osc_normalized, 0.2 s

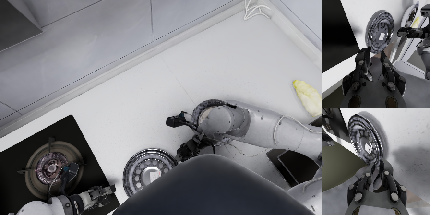R 281 -136 59, 0 64 -77, 0 -77 -64, 12. L 304 113 107, -2 -71 -70, -1 -70 71, 24. Camera 172 3 938, 32 -20 -93, -52 -85 0

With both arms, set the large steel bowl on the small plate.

[0.014, -0.090, 0.086, -0.008, -0.007, -0.006, 0.78, 0.014, -0.110, -0.008, -0.005, 0.000, -0.007, 0.60]
